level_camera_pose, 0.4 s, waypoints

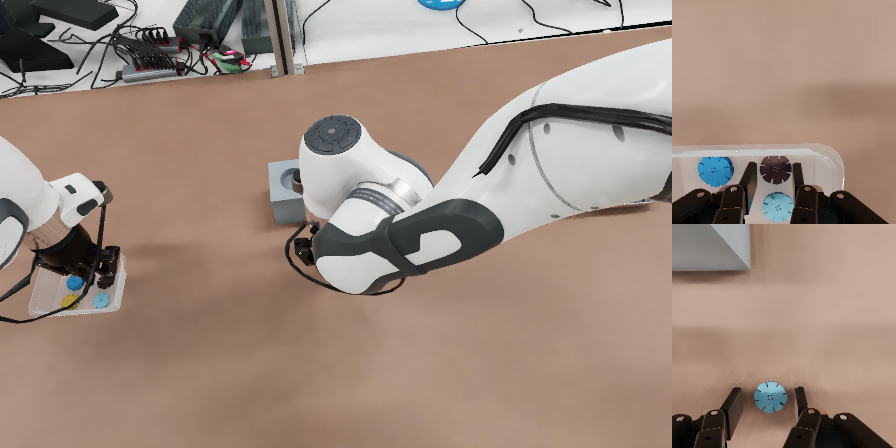R -31 783 391, -2 100 0, 99 2 13, 49. L -458 776 374, 0 100 1, 100 0 2, 33. Camera 799, -4 85 52, 100 4 0
R492696348498600500599502513049 L386694344500600501600500502033

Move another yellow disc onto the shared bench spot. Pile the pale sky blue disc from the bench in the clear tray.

R500685351497600499599503513050 L389681344501600500600499502034
